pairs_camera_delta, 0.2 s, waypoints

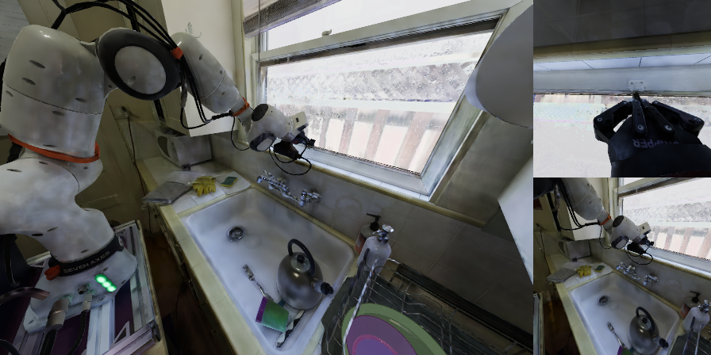R 219 -155 761, 72 20 67, -57 -38 72, 0. Camera 556, 1 -88 -47

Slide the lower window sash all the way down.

position x=+2 y=+8 z=+3 rotation rx=+0.3 ry=+0.5 rz=+0.1 grip=+1
